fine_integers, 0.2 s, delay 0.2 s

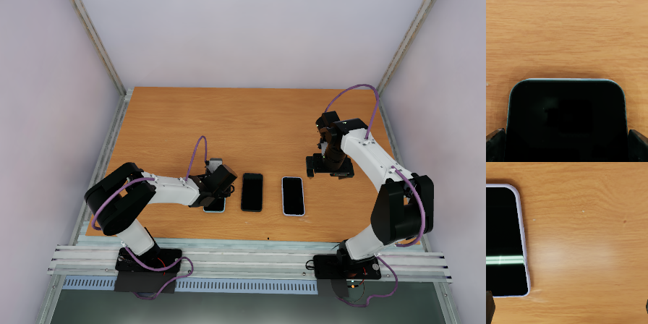R 259 -246 125, 3 -4 -100, 0 -100 4, 92. L 275 122 25, 64 1 -77, 1 -100 -1, 71. Camera -197 4 928, 53 2 -85, 3 -100 0
25913,-24591,12479,31052,-20,446,9204,27549,12245,2544,-29439,-137,-10693,7120

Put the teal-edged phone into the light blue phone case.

25914,-24592,12481,31049,-23,445,9240,26949,12351,2329,-29272,23,-10338,6110
